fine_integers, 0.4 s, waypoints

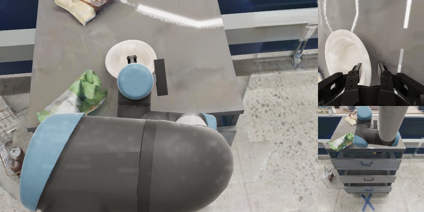R 732 7 36, 57 0 -82, -82 -1 -57, 32. Camera 118 16 929, 50 -7 -86, -13 -99 0
73224,719,3597,-18844,18679,-5877,3168

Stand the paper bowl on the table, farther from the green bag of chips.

73621,667,3597,-18806,18635,-5909,1083
